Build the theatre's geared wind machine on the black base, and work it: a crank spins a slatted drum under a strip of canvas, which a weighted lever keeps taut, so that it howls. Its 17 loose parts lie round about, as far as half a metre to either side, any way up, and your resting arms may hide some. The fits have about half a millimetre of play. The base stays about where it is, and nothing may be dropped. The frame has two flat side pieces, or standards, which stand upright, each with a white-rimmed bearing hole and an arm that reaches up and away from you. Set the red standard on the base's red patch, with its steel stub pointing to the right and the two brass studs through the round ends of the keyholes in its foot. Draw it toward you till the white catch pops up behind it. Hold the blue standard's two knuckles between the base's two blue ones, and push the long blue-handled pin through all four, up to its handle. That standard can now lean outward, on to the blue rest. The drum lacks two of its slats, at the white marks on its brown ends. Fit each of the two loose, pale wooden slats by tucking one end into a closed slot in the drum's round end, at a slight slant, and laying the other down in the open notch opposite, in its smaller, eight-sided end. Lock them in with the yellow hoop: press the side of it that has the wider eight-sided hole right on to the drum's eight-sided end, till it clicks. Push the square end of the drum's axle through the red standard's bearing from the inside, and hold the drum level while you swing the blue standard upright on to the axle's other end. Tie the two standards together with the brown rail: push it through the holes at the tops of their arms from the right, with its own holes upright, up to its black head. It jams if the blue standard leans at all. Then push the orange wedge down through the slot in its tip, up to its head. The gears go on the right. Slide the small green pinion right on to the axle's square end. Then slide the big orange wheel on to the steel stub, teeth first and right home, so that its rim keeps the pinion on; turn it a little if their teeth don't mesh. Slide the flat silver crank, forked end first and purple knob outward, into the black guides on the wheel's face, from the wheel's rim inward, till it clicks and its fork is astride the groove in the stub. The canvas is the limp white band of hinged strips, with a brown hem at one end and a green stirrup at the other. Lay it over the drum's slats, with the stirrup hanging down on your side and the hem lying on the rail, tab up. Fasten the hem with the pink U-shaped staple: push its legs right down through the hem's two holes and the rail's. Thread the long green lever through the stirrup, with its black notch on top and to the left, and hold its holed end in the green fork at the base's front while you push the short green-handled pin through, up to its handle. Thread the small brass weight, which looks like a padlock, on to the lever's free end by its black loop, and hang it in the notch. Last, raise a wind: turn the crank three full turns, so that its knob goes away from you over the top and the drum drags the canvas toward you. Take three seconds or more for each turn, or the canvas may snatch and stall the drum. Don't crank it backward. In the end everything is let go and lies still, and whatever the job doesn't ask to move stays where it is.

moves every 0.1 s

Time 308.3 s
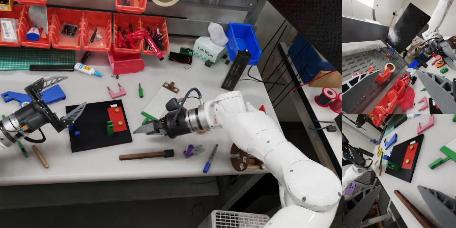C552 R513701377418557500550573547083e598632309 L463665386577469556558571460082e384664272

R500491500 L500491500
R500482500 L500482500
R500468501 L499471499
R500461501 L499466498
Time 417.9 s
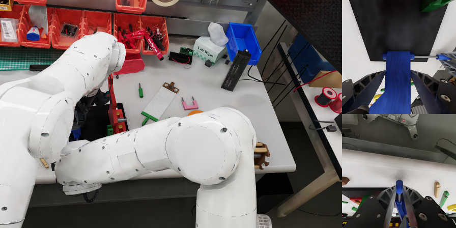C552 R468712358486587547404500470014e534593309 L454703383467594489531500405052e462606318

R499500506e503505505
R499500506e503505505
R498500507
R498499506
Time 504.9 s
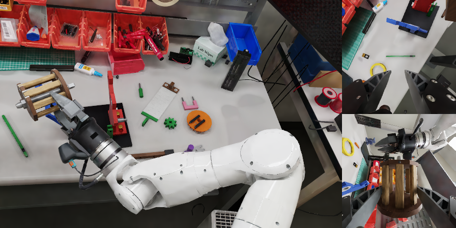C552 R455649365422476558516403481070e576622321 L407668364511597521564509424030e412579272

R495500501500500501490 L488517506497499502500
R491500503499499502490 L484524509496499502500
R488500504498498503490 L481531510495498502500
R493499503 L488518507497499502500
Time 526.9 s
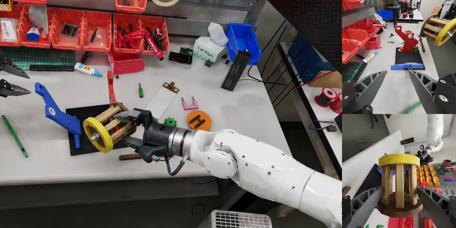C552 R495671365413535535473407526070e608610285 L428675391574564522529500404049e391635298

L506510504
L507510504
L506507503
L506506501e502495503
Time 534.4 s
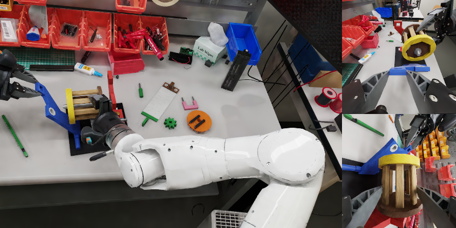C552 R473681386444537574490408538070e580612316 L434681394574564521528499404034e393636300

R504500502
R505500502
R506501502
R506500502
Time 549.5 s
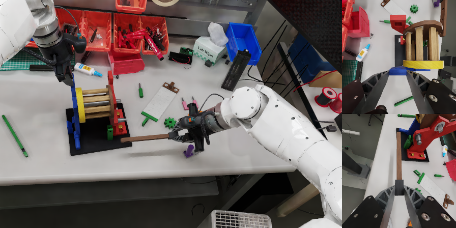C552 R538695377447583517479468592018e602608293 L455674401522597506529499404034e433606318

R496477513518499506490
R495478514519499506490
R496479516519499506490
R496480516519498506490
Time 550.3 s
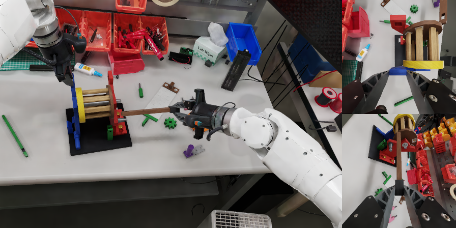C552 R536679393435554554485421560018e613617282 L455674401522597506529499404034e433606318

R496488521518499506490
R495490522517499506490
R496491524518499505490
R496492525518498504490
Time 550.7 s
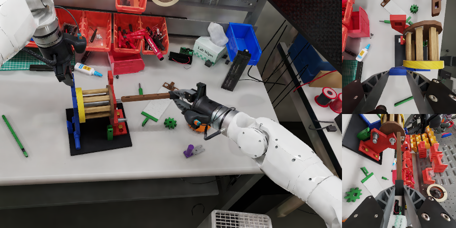C552 R534673403431531565490407535018e612621285 L455674401522597506529499404034e433606318

R495494527517498505490
R495496529517499505490
R492501528514499504490
R491504525510499502490
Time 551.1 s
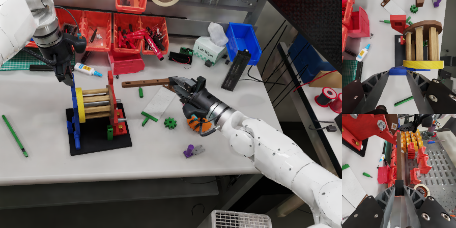C552 R533670414428511569496401512018e607624295 L455674401522597506529499404034e433606318

R491504520508499502490
R491503516506499502490
R491505513504499501490
R492503511503499500490
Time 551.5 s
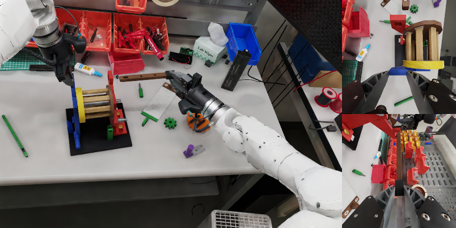C552 R531671421428504569498400504018e602627303 L455674401522597506529499404034e433606318

R493502509502499501490
R495500507502500501490
R494501505
R494501505
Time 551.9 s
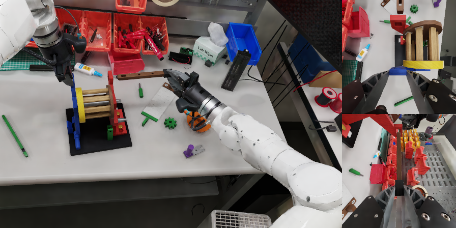C552 R529672423428502569498400502018e600628306 L455674401522597506529499404034e433606318

R493501506501499501490
R493501506
R495501503
R497499501
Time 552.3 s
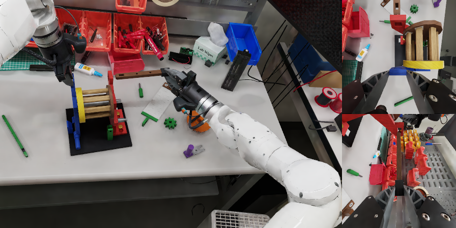C552 R527672425427502568499400501018e598629308 L455674401522597506529499404034e433606318

R499498500
R499498500
R499498500
R499498500
R499498500
R499498500
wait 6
R498501499
R497502498
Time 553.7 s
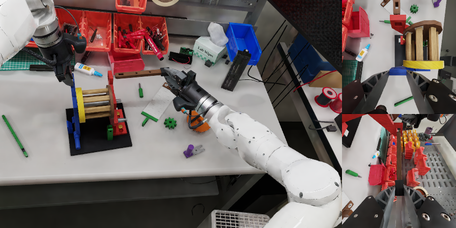C552 R527672425427501568499400501018e598629308 L455674401522597506529499404034e433606318

R497503497500500501490
R497503497
R499504498
R501502499
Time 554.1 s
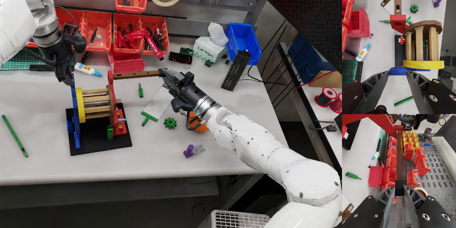C552 R525672424427500568500400501018e598629308 L455674401522597506529499404034e433606318

R501502500
R501502500
R502502500
R502501500
R501501500
R499501500
R497502499500500501490
R496501499
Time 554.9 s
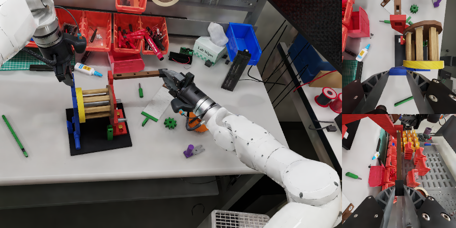C552 R525673424427500568501400501018e598630308 L455674401522597506529499404034e433606318

R496501499
R496499499
R496500499
R496499499
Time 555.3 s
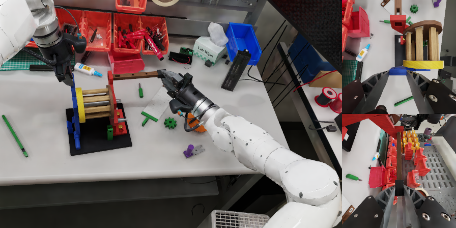C552 R524673423427500568501400501018e598630308 L455674401522597506529499404034e433606318

R497499500
R496499499
R495499499
R493499498
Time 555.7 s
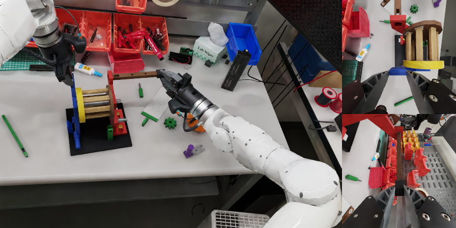C552 R523673423427500569501400501018e598630308 L455674401522597506529499404034e433606318

R491499498
R490499497
R492499498
R492499498
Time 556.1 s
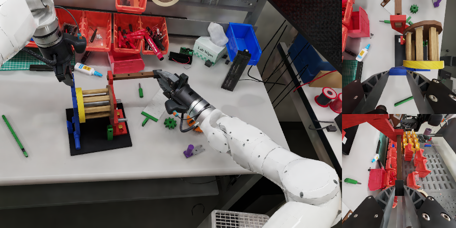C552 R521673422427500568501400501018e598629309 L455674401522597506529499404034e433606318

R492499498
R492499498
R492499498
R492499498
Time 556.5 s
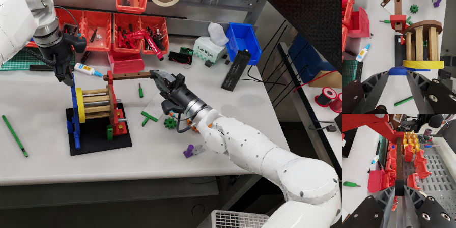C552 R518673421427500568501400501018e597629309 L455674401522597506529499404034e433606318

R492499498
R491499498
R492499498
R492499498
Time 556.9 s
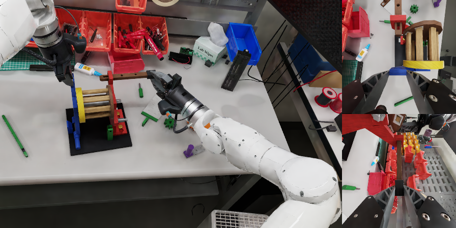C552 R515673421427500568501400501018e597629309 L455674401522597506529499404034e433606318

R492499498
R492499498
R492500498
R492500498
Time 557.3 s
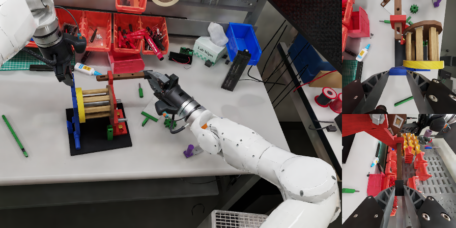C552 R513673420427500568501400501018e596629310 L455674401522597506529499404034e433606318

R492500497
R492499497
R491500497
R492500498
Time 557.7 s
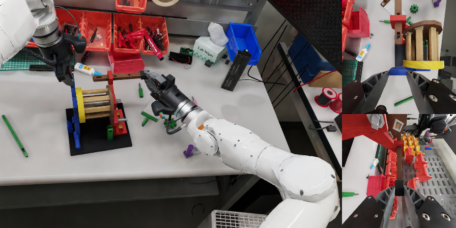C552 R510673419427500568501400501018e596628310 L455674401522597506529499404034e433606318

R492500498
R492500498
R492500497
R492500497
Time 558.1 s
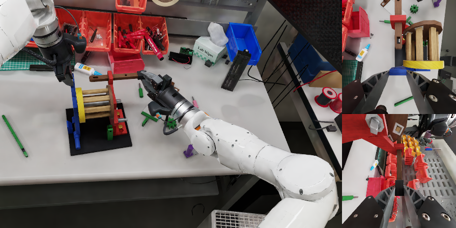C552 R508673418427499569501400501018e595628311 L455674401522597506529499404034e433606318

R492500498
R492500498
R492500498
R491500497
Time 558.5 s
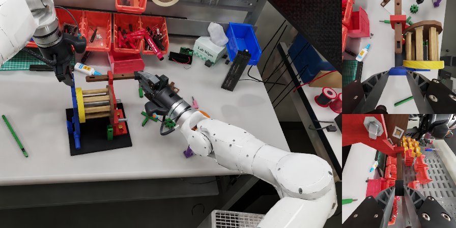C552 R505673418427499568501400501018e594628311 L455674401522597506529499404034e433606318

R492500497
R492500498
R492500498
R492500497
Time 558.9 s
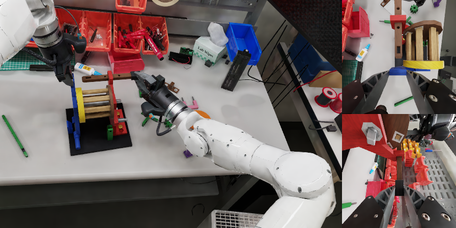C552 R503673417427499568501400501018e594628312 L455674401522597506529499404034e433606318

R492500497
R491500497
R492500498
R492500498
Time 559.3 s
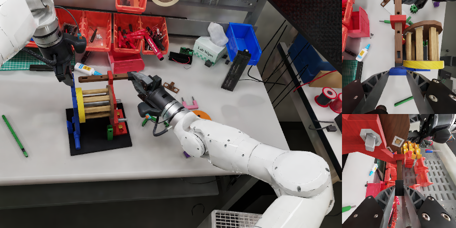C552 R500673416427499568501400501018e593628312 L455674401522597506529499404034e433606318

R492500497
R492501497
R494501498
R495501498
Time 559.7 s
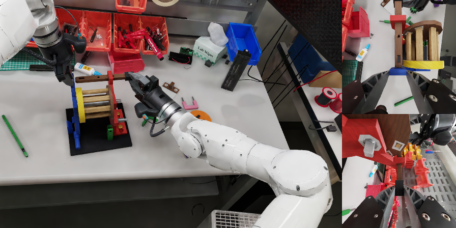C552 R498673415427500568501400501018e592628313 L455674401522597506529499404034e433606318

R496500499
R495500499
R494500498
R494501498
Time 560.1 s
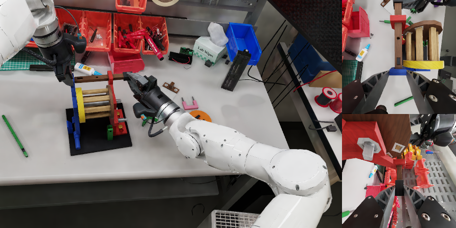C552 R497673415427500569501400501018e592628313 L455674401522597506529499404034e433606318

R494500498
R493500497
R494500497
R494500497
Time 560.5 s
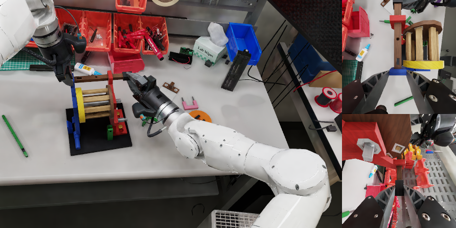C552 R497673415428500569501400500018e592628313 L455674401522597506529499404034e433606318

R495500498
R495500498
R495500497
R495500497
R495500498
R495500498
R494500497
R493500496500499499490
R492500496
R491501496
R491501496
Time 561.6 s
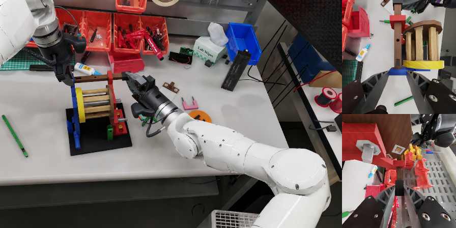C552 R496673415428500569500400500018e591627314 L455674401522597506529499404034e433606318

R490500495499497500490
R489499492499496501490
R487499492499498500490
R485500491500501498490
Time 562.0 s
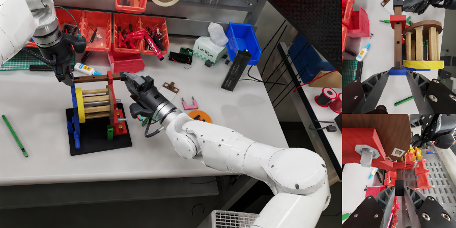C552 R494673414428500569500400500018e591627314 L455674401522597506529499404034e433606318

R485499494500502498490
R487500497
R489500498499500503490
R491500498499500504490
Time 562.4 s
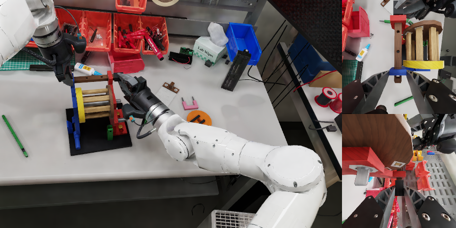C552 R490673413429500571501400501018e589627315 L455674401522597506529499404034e433606318

R491499498
R491499498501499499490
R492499498
R494499498500500500490
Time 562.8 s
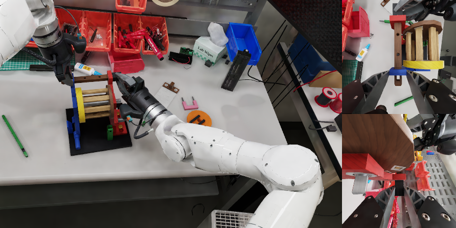C552 R489673413430500571501400501018e588628316 L455674401522597506529499404034e433606318

R493499498500500502490
R493499494499499503490
R493498491499498501490
R492498490500499498490
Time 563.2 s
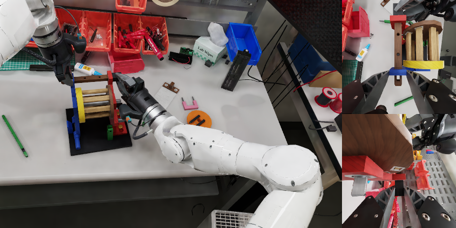C552 R489673413431499572502400501018e588628316 L455674401522597506529499404034e433606318

R490499494501500497490
R489500495
R490500495
R490499494
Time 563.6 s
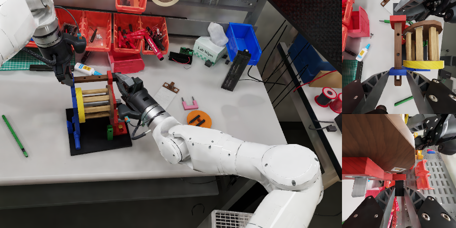C552 R489673413432500573500400500018e588627316 L455674401522597506529499404034e433606318

R490499494
R491499494
R491499494
R490499494
R490499494
R491499494499498500514 L501500500500500500514
R491499494499498500513 L501500500500500500513
R491499494500498500511 L501500500500500500512
R498500500
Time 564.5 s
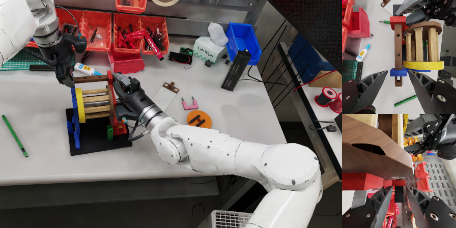C552 R486672411431500572500400500030e588627316 L455674401522597506529499404046e433606318

hold
hold
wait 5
R504500496 L496497499
R508500492 L492494499500501500500
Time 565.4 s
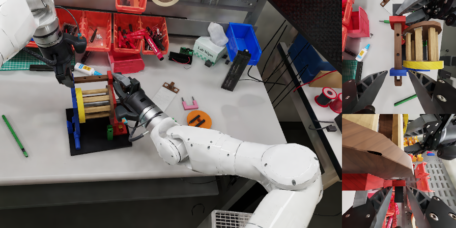C552 R487672410431500572500400500030e588627315 L455674400522597505528499404046e433606317

R513500487 L481491498501502501500
R515499485 L472491498501503501500
R513499487 L466494496501504502500
R511499491 L463497496502505503500
